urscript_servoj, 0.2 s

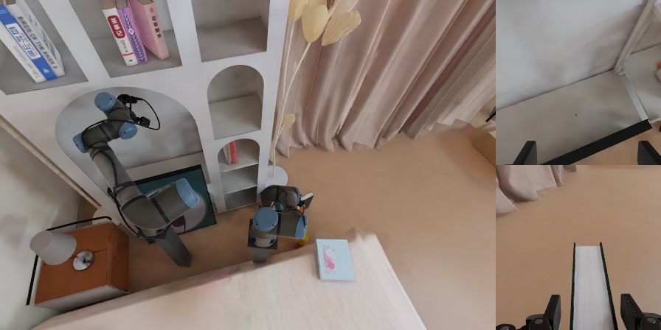R joints -92 -221 -46 45 47 32, 541 -643 249, 51 -72 -47, -81 -58 0, 56. L joints -46 -54 -111 -84 73 40, 373 375 1215, 46 1 -89, 2 -100 0, 88. Camera -476 -264 2142, 57 5 -82, 9 -100 0
servoj([-1.6094, -3.8519, -0.8072, 0.7816, 0.8234, 0.5556]) # right
rq_move(91) # right
servoj([-0.7959, -0.9430, -1.9372, -1.4742, 1.2761, 0.6974]) # left
rq_move(0) # left

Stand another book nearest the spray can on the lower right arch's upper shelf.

servoj([-1.6121, -3.8643, -0.7872, 0.7730, 0.8258, 0.5520]) # right
